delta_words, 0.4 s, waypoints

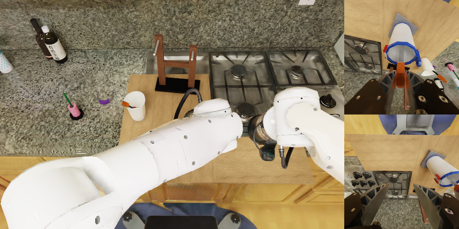R 221 633 374, 1 91 42, -100 1 1, 59. L 41 654 427, -13 81 57, -97 1 -23, 12. Camera 877, -2 82 57, 100 3 0

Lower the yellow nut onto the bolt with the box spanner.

R right 0 open 1 L right 2 down 5 near 1 cw 13 close 12
